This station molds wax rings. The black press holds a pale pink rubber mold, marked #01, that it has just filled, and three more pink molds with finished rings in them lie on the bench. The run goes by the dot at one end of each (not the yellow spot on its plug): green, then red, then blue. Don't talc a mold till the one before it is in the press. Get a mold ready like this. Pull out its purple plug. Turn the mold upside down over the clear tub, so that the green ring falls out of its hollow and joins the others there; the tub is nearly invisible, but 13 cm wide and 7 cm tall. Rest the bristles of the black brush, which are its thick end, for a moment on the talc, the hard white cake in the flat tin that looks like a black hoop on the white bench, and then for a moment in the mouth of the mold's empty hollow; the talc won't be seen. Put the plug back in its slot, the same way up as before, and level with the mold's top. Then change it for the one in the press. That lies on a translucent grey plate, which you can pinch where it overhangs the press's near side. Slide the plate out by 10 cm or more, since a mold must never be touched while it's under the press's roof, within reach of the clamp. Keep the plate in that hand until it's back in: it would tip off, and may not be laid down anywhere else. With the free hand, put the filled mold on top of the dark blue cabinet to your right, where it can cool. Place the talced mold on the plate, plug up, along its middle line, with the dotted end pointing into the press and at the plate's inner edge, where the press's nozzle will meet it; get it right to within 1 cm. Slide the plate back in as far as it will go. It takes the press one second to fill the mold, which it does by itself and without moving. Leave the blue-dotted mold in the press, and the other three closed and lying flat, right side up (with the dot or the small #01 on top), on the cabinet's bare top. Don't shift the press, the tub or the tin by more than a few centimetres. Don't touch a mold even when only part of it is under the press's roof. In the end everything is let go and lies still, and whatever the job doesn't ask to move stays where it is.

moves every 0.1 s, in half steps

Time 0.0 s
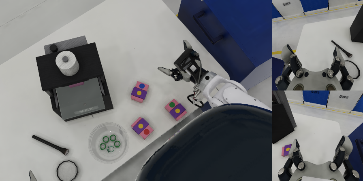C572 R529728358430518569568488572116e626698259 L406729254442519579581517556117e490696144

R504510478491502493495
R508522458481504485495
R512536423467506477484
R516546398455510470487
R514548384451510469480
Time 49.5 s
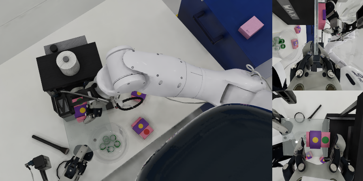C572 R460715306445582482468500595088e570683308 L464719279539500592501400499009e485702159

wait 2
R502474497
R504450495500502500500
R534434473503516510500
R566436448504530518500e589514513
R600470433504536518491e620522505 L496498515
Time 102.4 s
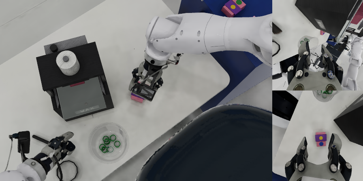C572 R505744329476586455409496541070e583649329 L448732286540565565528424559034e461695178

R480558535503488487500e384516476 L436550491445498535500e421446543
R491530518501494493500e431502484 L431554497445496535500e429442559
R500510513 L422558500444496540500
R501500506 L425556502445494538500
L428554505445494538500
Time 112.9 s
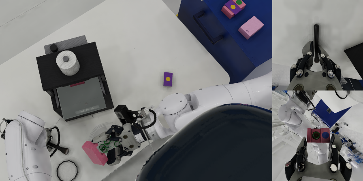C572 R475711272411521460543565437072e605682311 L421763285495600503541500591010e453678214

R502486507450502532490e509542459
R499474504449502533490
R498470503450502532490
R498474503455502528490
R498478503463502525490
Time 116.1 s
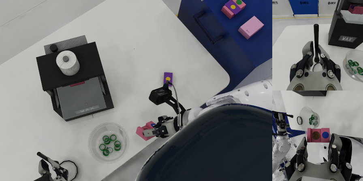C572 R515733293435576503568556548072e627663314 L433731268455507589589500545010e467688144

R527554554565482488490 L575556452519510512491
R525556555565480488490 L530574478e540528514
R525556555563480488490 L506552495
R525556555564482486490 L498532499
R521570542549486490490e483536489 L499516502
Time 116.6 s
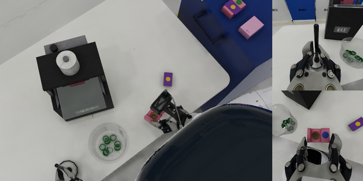C572 R520747309439570537560510579071e622667315 L440741264457500590590501543010e475692144

R514584524532490495490e485546481 L500512500
R514572511514496495490 L502510497
R506550499 L502510497
R500520500503500500518 L502510497
R500506500503500500518 L502510497
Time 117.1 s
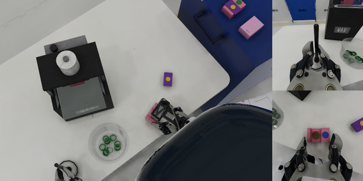C572 R522760311439567542558500582080e619674312 L439741264457500590590501543010e475693144

R503502500500500500514 L502510497
L502510497
L502510497
L502510497
L502510497
L502510497
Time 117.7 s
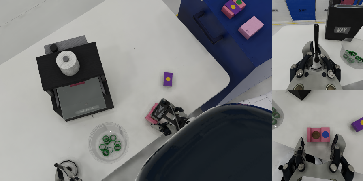C572 R522760311439567542558500582088e620673312 L439741264457500590590501543010e475692144

L502510497
L502510497
L502510497
L502510497
L502510497
L502510497
L502510497
R499480502 L504484498
R500460503 L504458498
R507444533498486493500 L521412516504506501491
R515438562495472484500 L535382537509510502491
R523458604498464480490 L565398563511516499491
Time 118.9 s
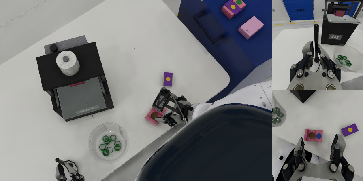C572 R524750317440574529544501590087e624662316 L445727269462501592592500538010e472689141

R526484616494458478490 L587426580512520497491
R536502629498460473488 L600452593512522497491
R528500626498462476493 L602464597512524497491
R521498597498472483493 L603474596508516499491e537550569
R512496573501482488500e484508508 L603478593504508501491e549548574
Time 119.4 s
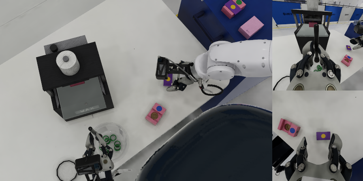C572 R531750342449586506513501599073e625652319 L468719289477496597597497523010e475697152

R503500535502490494500e490510503 L609484588498498499491
R497500513 L609488585493490502491
L597526571495492504491
L578566556495496504491
L538580530495500504491
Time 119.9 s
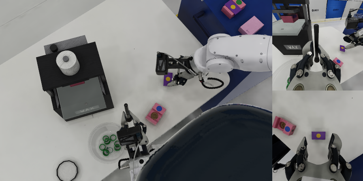C572 R532750346451587505509500600071e624653319 L492725307472501596596501528010e491706172

L513560513
L498532503
L498506503
L498490503
L498490503
L498490503
L498490503
L498490503
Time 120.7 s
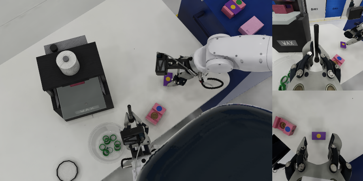C572 R532750346451587505508500600071e624653319 L494734309473502596596501527010e493706175

L498492503
L499496502
hold
hold
hold
R498522499 L522484504501512498491
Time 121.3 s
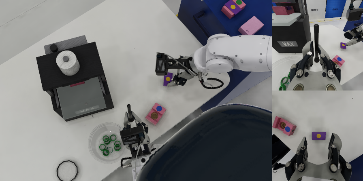C572 R532750346451587505508500600071e624653319 L494733309473501596596501527010e493706175

R498542499497500500500 L544470509501522498491
R502554497 L579482516504536501491
R503552502 L611500520504548501491
R503530500500502500469 L586536514502538501491
R502510501500502500469 L549556508502524501491
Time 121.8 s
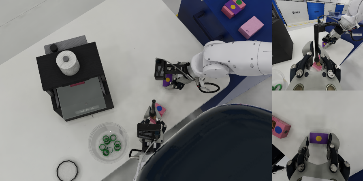C572 R532761345451587503508501600058e620658320 L514733313506497600600500494010e488706178

R500500503500500500481 L520556503499510502491
R500498503500500500484 L506540502
R500498503500500500484 L502528501
R500500503500500500484 L503526500
L503524500
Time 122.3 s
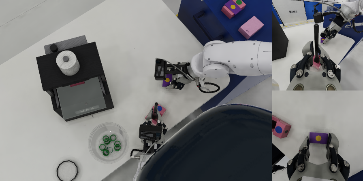C572 R532761345450587503508501600056e620658320 L516741313508498600600501492010e490706182

L503524500
R500498503 L500516500
L498512499
L500510497
L500510497
L500510497
L500510497
L500510497
L500510497
L500510497
L500508497
L500508497
L498510496
L498510496
L500508497
L500508497
L500510497
L498510496
L498488496
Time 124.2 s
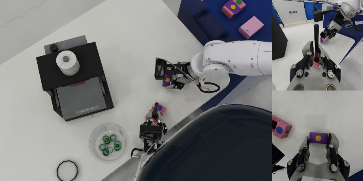C572 R532761345451587503508501600056e620658320 L516742314509497600600501491010e491706184

L498468496
R498476499 L495426494498500499491
R497450498502498501490 L489388494498500499491
R472440481511472506490 L445400473483496492491
R451444459518450509490 L403430452467490484491
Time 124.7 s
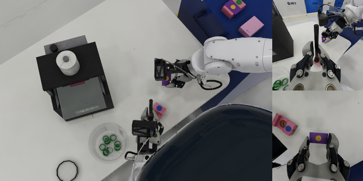C572 R528752343449586501495496600056e621655320 L508728309506513599600495494010e482704173

R444470441517438508490 L380444442462488483491
R447494431514432505490 L382444443462490483491
R465500422503430500490 L378450445461486485491e454474462
R480494418496432492490 L374450450461484485491e458476480
R489488420494432488490e449514513 L369458456459476478491
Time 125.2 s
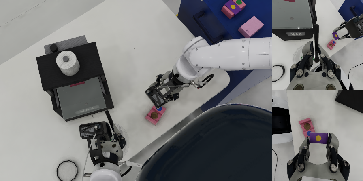C572 R520749326454586476442491581056e614656323 L482722295502549587597479509010e469698162

R490484416490432487490e436512516 L363460464458470480491
R488514437492450491490 L366466477459466478491
R491546460495466494490 L366472487458460475491
R502554478496484495490 L373484497461454475491
R502544491e469500504 L381488506463452476491
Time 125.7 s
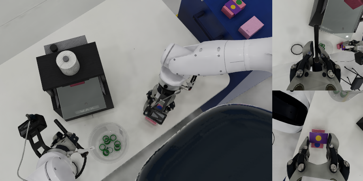C572 R517753312474586457414500551056e600661325 L449719286494582556580470552010e456692176

R504524498e478486508 L387500508461452475491
R506508499 L389506510463452476491e419408579
L403536508466458481491e440420564
L402564499469464488491
Re484480508 L448588502480478490491
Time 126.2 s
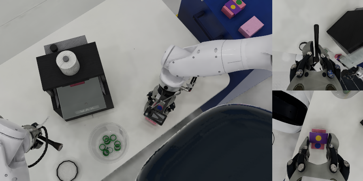C572 R518756312475586457414501552056e598659326 L424728286498597524545479587010e443677196

Re481476511 L476594504489490494491
R503502502 L495598504497496498491
L500598500e524522511
L504596498e523520513
Re485482506 L500594497
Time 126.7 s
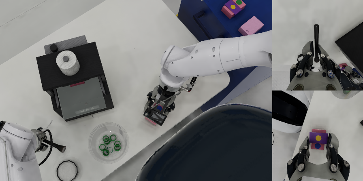C572 R518756312474586456414501552056e596656327 L420755286499598520541482589010e449682202

Re484478508 L504570501
L503546502
L498518506500500500523
L499502504500500500523
L499498504502500501517
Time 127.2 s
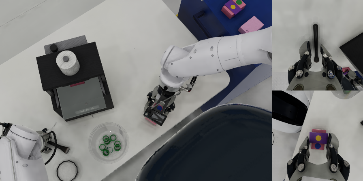C572 R518756312475586456414501551056e594653328 L421763287500598520541482589029e453684205

Re490488503
Re490488503
hold
hold
hold
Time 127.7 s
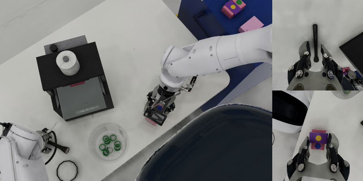C572 R518756312475586456414501551056e593652329 L421763287500598520541482589031e453684205

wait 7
R503504502 L500476497
R505506506501502498490 L501450496503500500500
R505512504 L520414490522502492500
R503516500 L540392481538502484500
R503518500e482496501 L557398463553504478500
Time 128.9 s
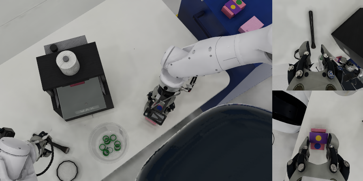C572 R518758313475587457415501552056e592652328 L426748284507594532539467586031e450686191

R503518500e480494502 L572408457561504474500
R504510501 L574426464562502472500
R503504500 L570432481563500471500
L566444506563500468500
L562452525563500468500
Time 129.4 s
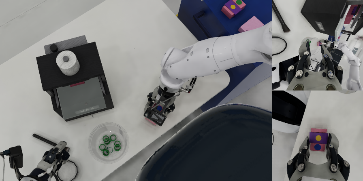C572 R518760313475587457415501552056e590652329 L445727280530556577526417550031e467697165

Re488488503 L559462551563500468500
Re486486502 L555470566561500467500
R504502501 L546476561552502472500
L536480551540502478500
L517488531521500489500
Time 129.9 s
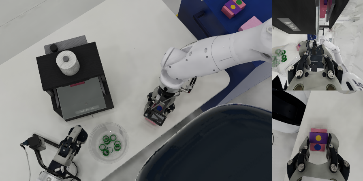C572 R518760313475587457415501552056e588650329 L459719293540501592501400501031e482704175

L506494512505500496500
L499494504
L498492503
L498494503
L498494503
L498494503
L498494503
L500494503
L500496503
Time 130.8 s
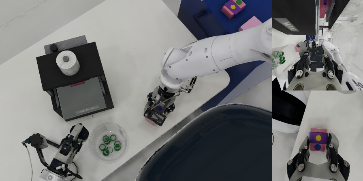C572 R518760313475587457415501552056e588650329 L459719294540500592500400500031e482704177

hold
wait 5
R500500500500500500517 L495498516
R500500500500500500517 L491498531
R497476500500502500512 L489496540502498501500
R491450498 L487498543
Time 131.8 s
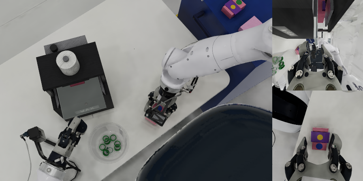C572 R519758313476587458415502553071e590648329 L457719300539500592501400499031e480704182

R472414491498512509500 L488498541
R456392481499522512500 L489498540
R437386471496532515500e544456502 L494498523500500500469
R421388461495540519500 L499500507500500500469
R421394459495542519506 L500502500500500500482
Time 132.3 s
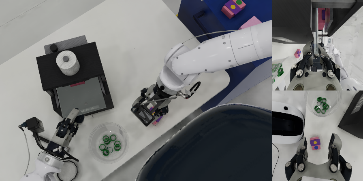C572 R506734307456583466434496575072e598639330 L455718307539499592501400499009e478703187

R421394459495542519506 L500502500500500500493
R412400467496540515507 L507500478500500500493
R402406472494536511500 L514496455500500500493
R390418485496528505506 L518498431
R384430496497524500505e414502504 L523498419
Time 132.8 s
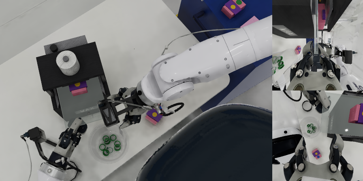C572 R486714301441579480462495592081e593635330 L458718299539500592501400499009e481704180

R378444514496518495506e400506495 L524500414
R380458518495512491500 L525498416
R402470522498508493500 L520500429
R425480518496506495500 L515504441
R459488511 L507502468
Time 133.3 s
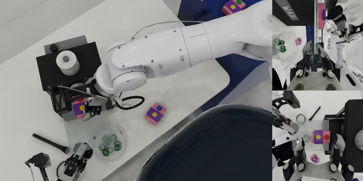C572 R460705306446583485473500596086e570635328 L464719280539499592501400499009e489704164

R483492502 L503500490
R495496496
R497496498
R497496498
R497496498
R495494496
R495494496
R497496498
R497496498
R497496498
R497496498
R497496498
R501516496502498501500
R506538495502496501500
R509552495
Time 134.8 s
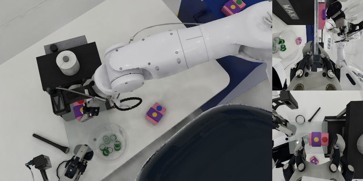C572 R460709306445582484472500596086e568637327 L464719279539499592501400499009e489704163

R507552498
R503530500500500500469
R501512498500500500469
R499500502500500500480
R499500502500500500481
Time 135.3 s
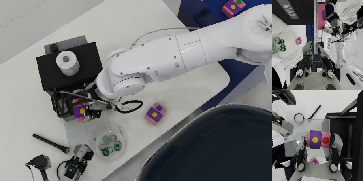C572 R460714305445582484472500596074e568640327 L464719279539499592501400499009e489704163

R500500500500500500481
R500500500500500500481
hold
R503476500
R504452501
R537428514502502504490
R574422525502506504490
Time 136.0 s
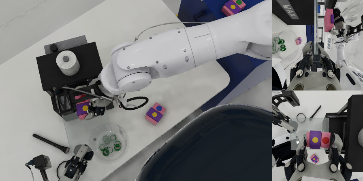C572 R463707306445582484472500596074e572636328 L464719279539499592501400499009e489704163

R608446534503508502490
R621468533504508505490e640502505
R631484534505508504490e650516493
R629484532504508505490
R628482531504508505490
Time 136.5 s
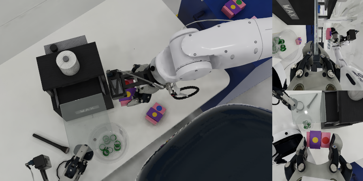C572 R494698314442581490478496598074e607635328 L464719279539499592501400499009e489704163

R630482535502510504490
R630484535503510502490
R629484537505510504490
R627482536504510505490
R630482538504512505490
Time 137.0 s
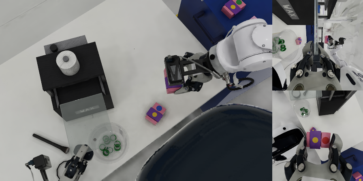C572 R531694323438579497486492599074e644637305 L464719279539499592501400499009e489704163

R629484540505512504490
R628486541505512504490e570492377
R627494548502516504490e553480387
R631506554500520500490
R627516558498522499490
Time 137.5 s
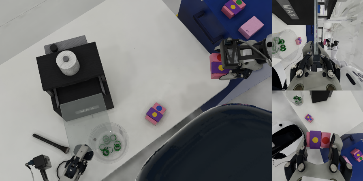C572 R560692332436577504495490599074e659637278 L464719279539499592501400499009e489704163

R622522562498524499490
R617534568495528496490e506476467
R611540572492530497490e501470488
R609550572491530495490
R605556574491532495490
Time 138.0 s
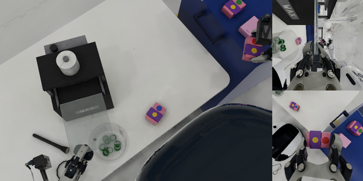C572 R592702351441579517522495597074e660633272 L464719279539499592501400499009e489704163

R600560573491532495490
R599558575491532495490e490480543
R574568555494522495490e487482549
R551582532494514495490
R521568512497506498490
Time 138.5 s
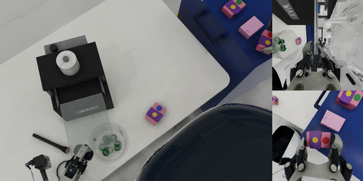C572 R610719365447582524541500591074e658632281 L464719279539499592501400499009e489704163

R509548502
R498522499500500500515
R500506500498500499515
R500498503500500500512e498492506
Re498490506
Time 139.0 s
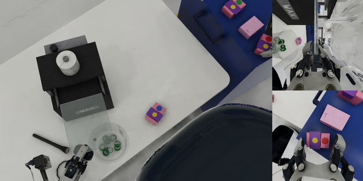C572 R610723365448582524541500591088e657632284 L464719279539499592501400499009e489704163

hold
hold
hold
hold
R497476500
R493450499
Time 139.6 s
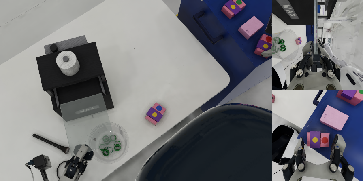C572 R610722365448582523541500591088e657631283 L464719279539499592501400499009e489704163

R449446491499502492500
R408456481497502485500
R371480470495498484500
R365504471496500482500e476498560
R360518462494498482500e465508577
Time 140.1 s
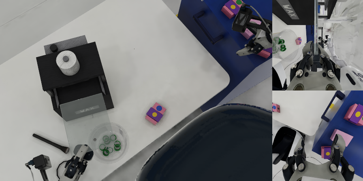C572 R588714362461589524546496589088e655630288 L464719279539499592501400499009e489704163

R365524455491498483500
R367530450493500487500
R371534445494500488500
R383544432493502489500
R388550426493502492500
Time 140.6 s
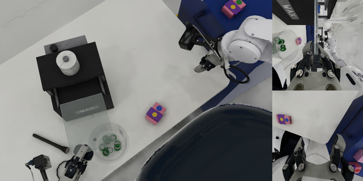C572 R556722350474594520549495587088e641638309 L464719279539499592501400499009e489704163

R401562415492502494500
R408566410495504496500
R416570406494504498500
R418572403493504499500e420578524
R424572408494506498500e419586513
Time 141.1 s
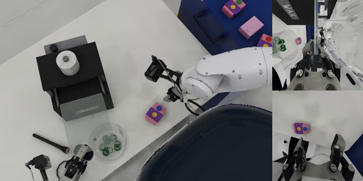C572 R533738329478596518554497584088e621653321 L464719279539499592501400499009e489704163

R424570405493506499500
R440552428494504501500
R458540447
R481520475
R496508489
